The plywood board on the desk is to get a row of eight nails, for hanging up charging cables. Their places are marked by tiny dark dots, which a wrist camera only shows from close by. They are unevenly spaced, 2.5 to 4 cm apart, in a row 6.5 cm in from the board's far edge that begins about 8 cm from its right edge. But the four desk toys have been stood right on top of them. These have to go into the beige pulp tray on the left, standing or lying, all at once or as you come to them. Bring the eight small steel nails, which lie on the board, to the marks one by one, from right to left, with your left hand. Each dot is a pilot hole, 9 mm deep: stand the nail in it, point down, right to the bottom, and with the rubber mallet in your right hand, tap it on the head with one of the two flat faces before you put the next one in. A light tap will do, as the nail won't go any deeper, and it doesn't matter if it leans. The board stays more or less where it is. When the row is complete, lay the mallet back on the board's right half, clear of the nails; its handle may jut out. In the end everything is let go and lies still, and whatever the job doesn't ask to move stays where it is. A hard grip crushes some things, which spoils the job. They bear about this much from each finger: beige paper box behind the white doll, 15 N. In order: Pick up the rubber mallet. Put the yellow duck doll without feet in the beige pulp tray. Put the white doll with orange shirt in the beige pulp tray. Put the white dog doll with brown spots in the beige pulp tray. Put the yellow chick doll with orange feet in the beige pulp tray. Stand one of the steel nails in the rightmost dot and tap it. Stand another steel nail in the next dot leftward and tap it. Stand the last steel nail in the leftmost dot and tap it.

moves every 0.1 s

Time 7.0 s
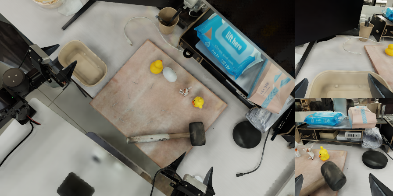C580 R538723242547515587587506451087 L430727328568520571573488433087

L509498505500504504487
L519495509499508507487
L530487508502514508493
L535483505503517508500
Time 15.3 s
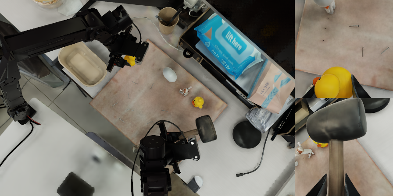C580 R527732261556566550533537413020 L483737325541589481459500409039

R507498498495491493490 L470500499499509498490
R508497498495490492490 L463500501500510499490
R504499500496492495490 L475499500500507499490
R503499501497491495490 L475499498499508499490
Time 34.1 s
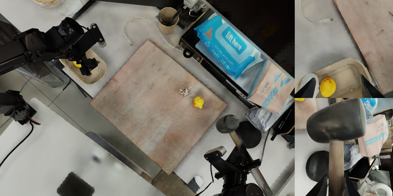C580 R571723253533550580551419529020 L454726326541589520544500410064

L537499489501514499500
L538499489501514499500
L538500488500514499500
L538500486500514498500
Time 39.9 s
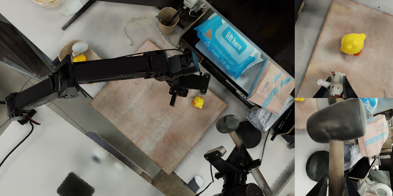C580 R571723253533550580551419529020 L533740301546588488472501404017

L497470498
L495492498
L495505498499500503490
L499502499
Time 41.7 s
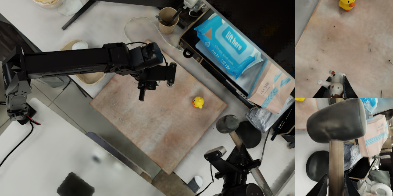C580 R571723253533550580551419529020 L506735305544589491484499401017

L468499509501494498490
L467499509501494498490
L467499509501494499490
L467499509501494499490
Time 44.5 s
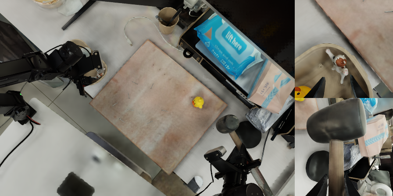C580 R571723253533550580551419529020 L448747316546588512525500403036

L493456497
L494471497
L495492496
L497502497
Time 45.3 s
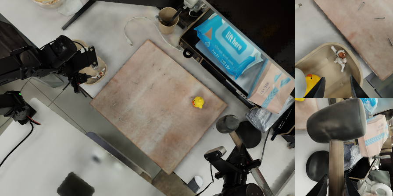C580 R571723253533550580551419529020 L447738315545588511524500403036

hold
hold
L511491496500502500531
L522482493500505499531
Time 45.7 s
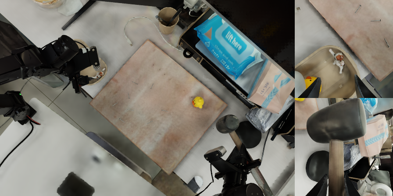C580 R571723253533550580551419529020 L450736314546588510521499402057

L531485492501505498518
L533493491500505499500
L534496492500505499500
L536495493501504497500
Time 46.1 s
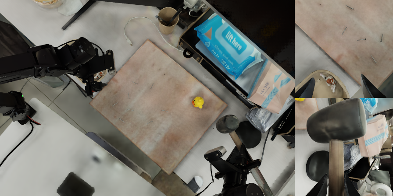C580 R571723253533550580551419529020 L463733310548588505513498401067

L537496493501504497500
L537496493501505497500
L537496493501505498500
L538496492501505497500
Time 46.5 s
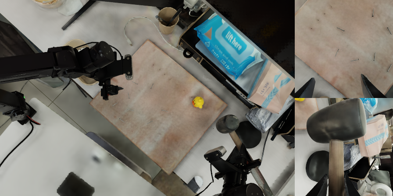C580 R571723253533550580551419529020 L477732307550586501504498400067

L537497492501505497500
L537496492501505497500
L538496491501505497500
L537496491501506497500
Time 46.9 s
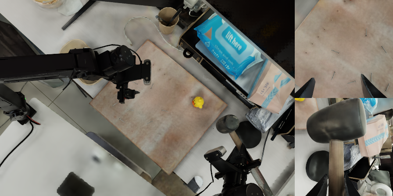C580 R571723253533550580551419529020 L492731304553585497497499400067

L537496491501506498500
L537496490500506498500
L535497489500507498500
L534497489500507498500
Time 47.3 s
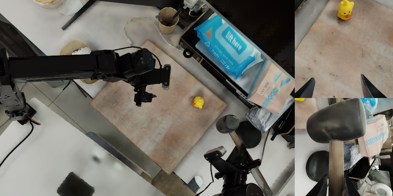C580 R571723253533550580551419529020 L505730301554584494490499401067

L535497489500507498500
L535497488500507498500
L535499488500507498500
L533500489500506498500
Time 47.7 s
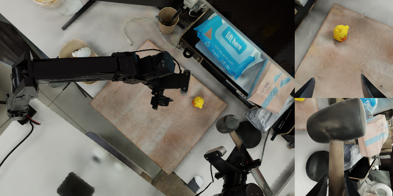C580 R571723253533550580551419529020 L519729297556582489481500402067

L528500490500505499500
L520499492500504499500
L515502493500504499500
L514504495500503499500
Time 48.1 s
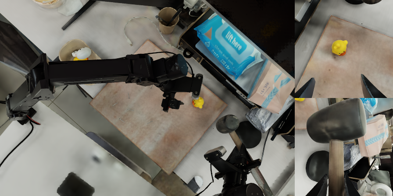C580 R571723253533550580551419529020 L529731295556581486476500403067

L512505495
L509504495500502500500
L508501496
L507501496
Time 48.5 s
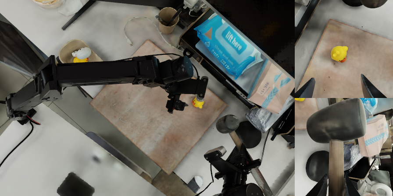C580 R571723253533550580551419529020 L533732294556581485474500403067

L507502496500502499500
L507502496
L507501496
L504500497
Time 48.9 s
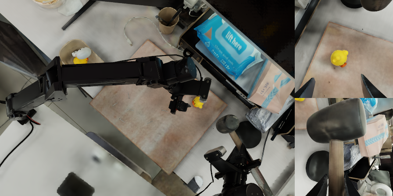C580 R571723253533550580551419529020 L535734293556581484472500404067

L501499497
L500498498
L500498499
L501498499
L500498498
L500498499
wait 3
L508511498
L516524497500501499500
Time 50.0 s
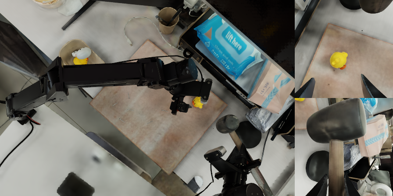C580 R571723253533550580551419529020 L537735293557581484472500404067

L520531495
L520531494
L517519495
L513513497
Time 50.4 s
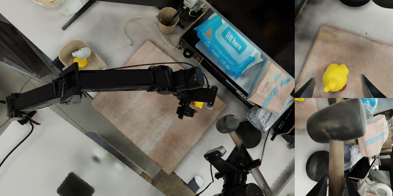C580 R571723253533550580551419529020 L543746290556581483470500404067

L507507500500499499460
L503503502500499500460
L502501502500499500460
L501502502500499500465
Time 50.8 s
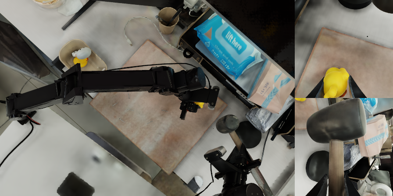C580 R571723253533550580551419529020 L544746290557580483470500404032

L500503502500499501468
L500503502500499501469
L500503502500499500469
L499501501
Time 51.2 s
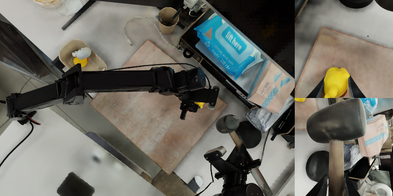C580 R571723253533550580551419529020 L544747290557580482471500404031

L500492501
L499483501
L499467501
L498455500
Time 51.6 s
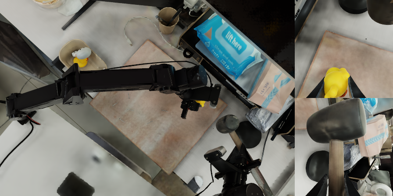C580 R571723253533550580551419529020 L544742290557581483471500404030

L498468500
L496494499
L496507498500500504490
L499504499
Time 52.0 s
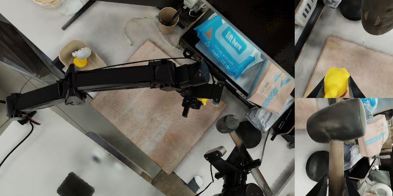C580 R571723253533550580551419529020 L544734291557581483472500404030

hold
hold
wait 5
L487496505501502500490
L473492510501504500490
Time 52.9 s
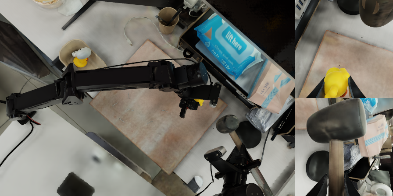C580 R571723253533550580551419529020 L540735291553583483470499404030

L469483514501505498490
L470481514501506496490
L468490512501507498490
L466495510500509500490
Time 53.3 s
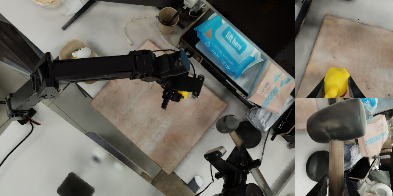C580 R571723253533550580551419529020 L527731296552583481465500406030

L478495507500507499490
L477494507500507499490
L470496506500508499490
L464496509500508500490
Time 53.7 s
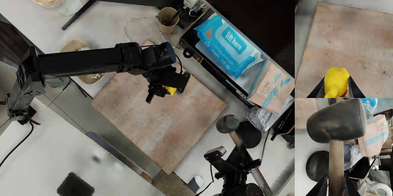C580 R571723253533550580551419529020 L517731299550584477458500409030

L477495508501506499490
L477496506501507499490
L469498506500508500490
L463497510500509501490
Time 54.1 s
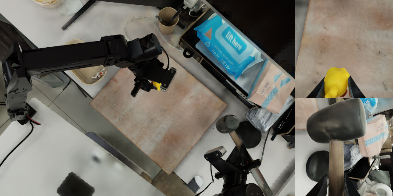C580 R571723253533550580551419529020 L505730304548584475451502413030

L475497507500506500490
L474498504499507500490
L468498504499508500490
L462497509500509501490
